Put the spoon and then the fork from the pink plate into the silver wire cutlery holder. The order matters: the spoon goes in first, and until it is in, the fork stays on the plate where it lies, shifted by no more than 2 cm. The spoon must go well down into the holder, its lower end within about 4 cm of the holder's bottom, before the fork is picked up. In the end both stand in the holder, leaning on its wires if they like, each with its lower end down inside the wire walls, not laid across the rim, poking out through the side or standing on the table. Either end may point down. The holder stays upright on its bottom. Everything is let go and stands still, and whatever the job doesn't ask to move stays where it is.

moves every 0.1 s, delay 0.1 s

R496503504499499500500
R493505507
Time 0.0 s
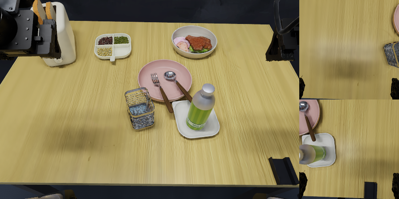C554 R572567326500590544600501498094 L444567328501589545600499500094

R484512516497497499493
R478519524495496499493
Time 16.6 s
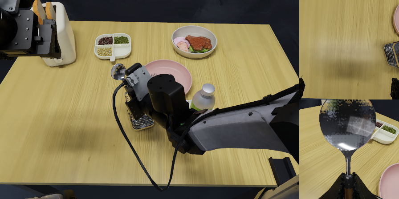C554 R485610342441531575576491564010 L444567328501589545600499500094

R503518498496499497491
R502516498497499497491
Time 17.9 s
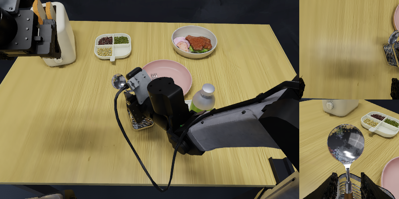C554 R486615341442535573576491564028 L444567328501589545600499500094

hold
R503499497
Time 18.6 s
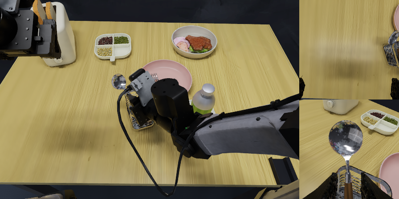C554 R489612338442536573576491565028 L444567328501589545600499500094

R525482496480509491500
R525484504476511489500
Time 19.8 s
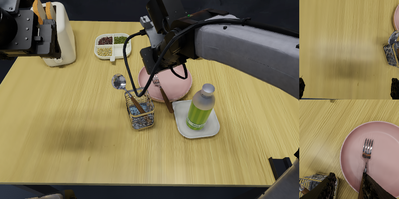C554 R503603358475583550591503542032 L444567328501589545600499500094

R519532497470510488506
R519533494470511488506
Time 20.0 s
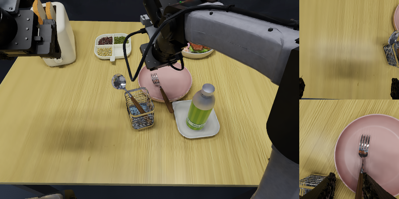C554 R505607362480589542593503537033 L444567328501589545600499500094

R518532489471510489500
R516528486473509489500
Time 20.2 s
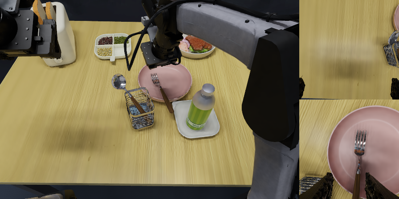C554 R506612365486593533595503532037 L444567328501589545600499500094

R516523483476508490500
R514515480481506492500
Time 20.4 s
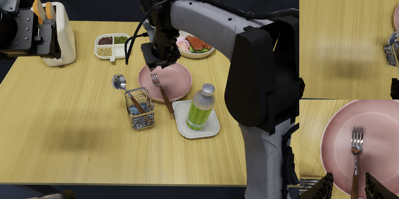C554 R507616366490596524596503528037 L444567328501589545600499500094

R513512479483505493500
R513510480484505493500
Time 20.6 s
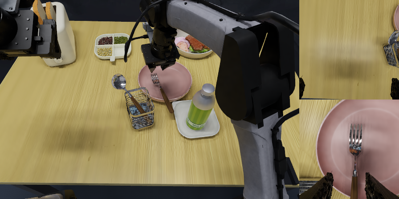C554 R508618367492598519597502526037 L444567328501589545600499500094

R511511485485505493500
R511513484484505493500
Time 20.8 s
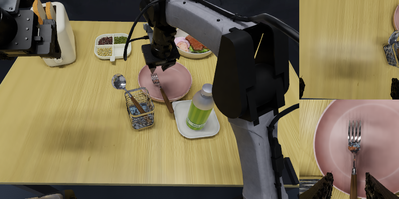C554 R508619367494598516597502524037 L444567328501589545600499500094

R512512482485505493500
R512510481485504494500
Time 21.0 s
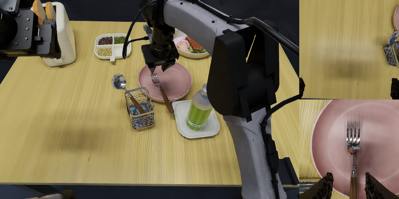C554 R508621368495599513597502523037 L444567328501589545600499500094

R512509481485504494500
R511506482487504494500
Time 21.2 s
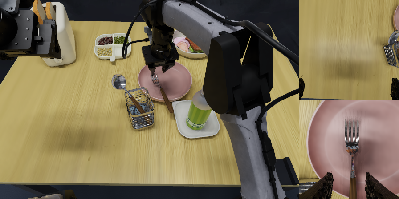C554 R509622368496599511598501522037 L444567328501589545600499500094

R510506480488503495500
R510504478489502495500
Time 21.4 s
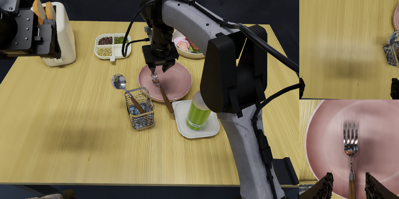C554 R509623368497600509598501520037 L444567328501589545600499500094

R509502480490502495500
R508502481490502495500
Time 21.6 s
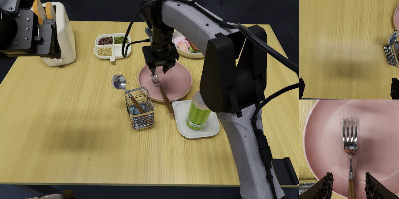C554 R509623368497600508598501520037 L444567328501589545600499500094

R508502481491502496500
R507503482491501496500
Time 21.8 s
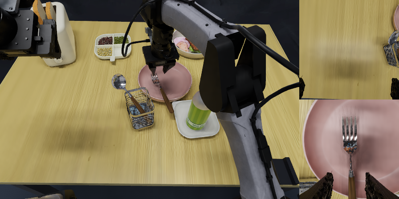C554 R509623367498600507598501520037 L444567328501589545600499500094

R507503483492501496500
R506503486494500497500
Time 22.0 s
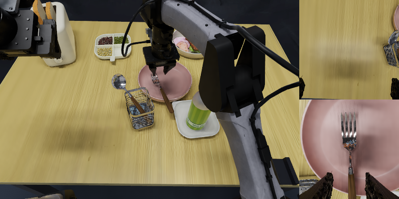C554 R510623366499600504598500519037 L444567328501589545600499500094

R503502491496500498500
R501500495
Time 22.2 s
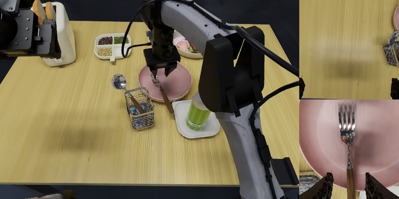C554 R511623364500600501598500518037 L444567328501589545600499500094

R500500497
hold
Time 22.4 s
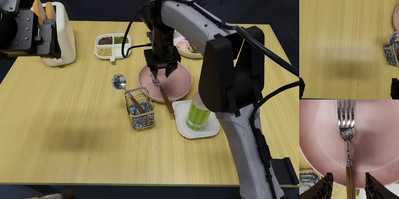C554 R511623363501600499598499518037 L444567328501589545600499500094

hold
hold
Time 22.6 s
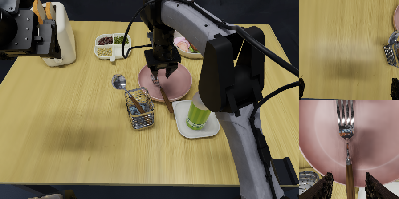C554 R511623363501600499598499518037 L444567328501589545600499500094

R499500502
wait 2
R499499502
hold
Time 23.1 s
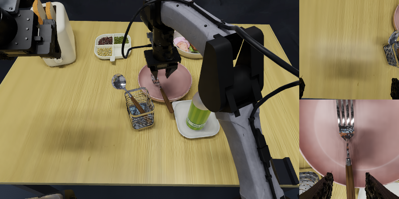C554 R511624363501600499598499518037 L444567328501589545600499500094

hold
hold
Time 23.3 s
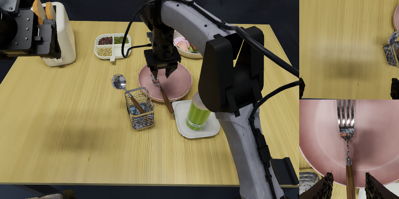C554 R511623363501600499598499518037 L444567328501589545600499500094

hold
R500505498498498500500
R501510497496497499500
R502519493492495498500
R503524490489493497500
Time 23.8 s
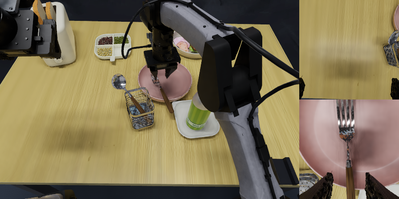C554 R511625363502600498598499519037 L444567328501589545600499500094

R504523488489493497500
R505519488491494498500
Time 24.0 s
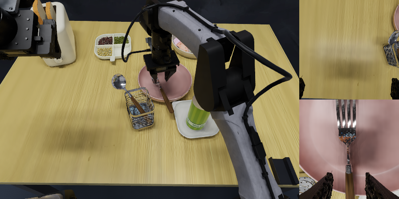C554 R511630363503600493598498521037 L444567328501589545600499500094

R505513489494496499500
R504511491496497500500
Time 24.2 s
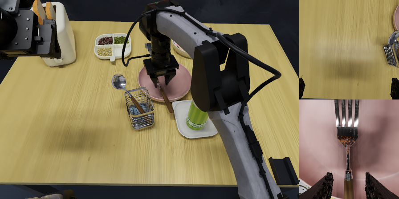C554 R511633362504599490597498523037 L444567328501589545600499500094

R504512491497497500500
R502510495
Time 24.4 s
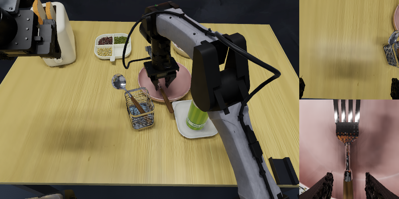C554 R512635360505599486597498524037 L444567328501589545600499500094

R501506499
R500502502502498502500
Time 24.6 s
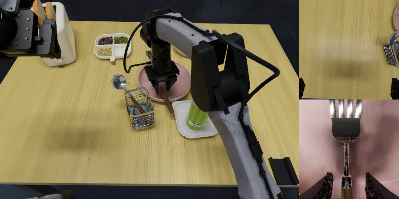C554 R513638358506599484597498525037 L444567328501589545600499500094

R499501503503498502500
R499499502502499502500
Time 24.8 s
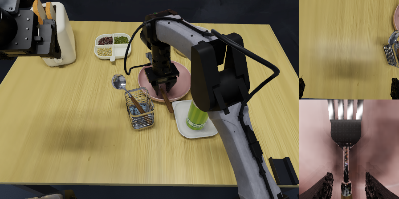C554 R513639358506599484597498525037 L444567328501589545600499500094

R500498501502499501489
R500496501502499501489
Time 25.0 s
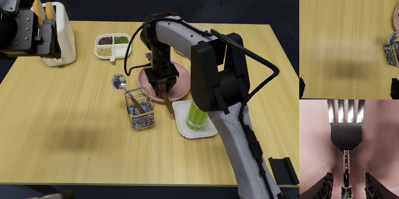C554 R512640359506599485597498525035 L444567328501589545600499500094

R500496501502499501493
R501496500
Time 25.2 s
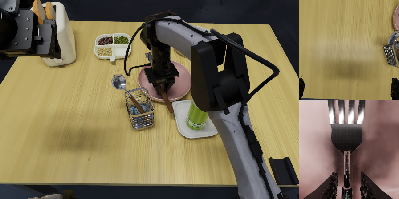C554 R512640359505599485597498525027 L444567328501589545600499500094

R501496500
R501494500
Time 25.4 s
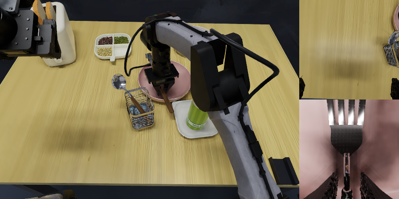C554 R512641359506599485597498525027 L444567328501589545600499500094

R500492501502499501473
R500492501502499501473
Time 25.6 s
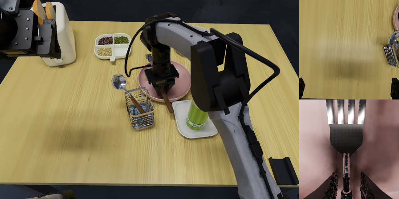C554 R512641358505599485597499525019 L444567328501589545600499500094

R500492502501499501490
R500493502501499501491
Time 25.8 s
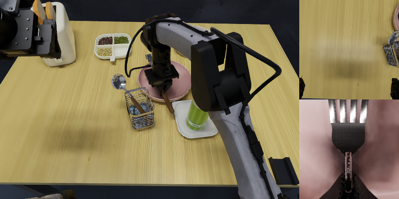C554 R512641358505599485597499526010 L444567328501589545600499500094

R500493502501500500491
R500493502501500500491
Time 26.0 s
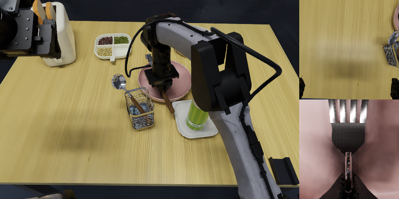C554 R512641358505599485596499527010 L444567328501589545600499500094

R500493502
R500494502
